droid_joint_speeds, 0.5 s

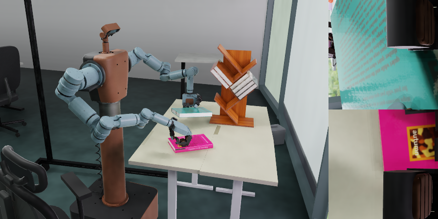R joints 144 -85 7 68 0 -36 -112, 492 -89 50, -42 -6 -91, -91 -6 42, 43, tips -75 -72 110, -80 -124 116, -57 -135 114, -14 -82 63, 5 -92 54. L joints -128 -49 -74 78 -48 -106 69, 473 381 78, 38 -92 -2, -34 -12 -93, 20, tips -65 85 94, -74 119 110, -50 128 109, -12 83 62, 8 91 53. Camera 980 -1679 856, -32 88 -34, 94 34 0

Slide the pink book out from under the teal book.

[0.06, 0.05, 0.08, 0.15, 0.14, -0.12, -0.15, 0.67, 0.000, 0.000, 0.000, 0.000, 0.000, 0.000, -0.002, -0.006, 0.001, 0.000, 0.000, 0.000, 0.000, 0.000, 0.000, 0.00, 0.00, 0.00, 0.00, 0.00, 0.00, 0.00, 0.91, 0.000, 0.000, 0.000, 0.000, 0.000, 0.000, 0.000, 0.000, 0.000, 0.000, 0.000, 0.000, 0.000, 0.000, 0.000]
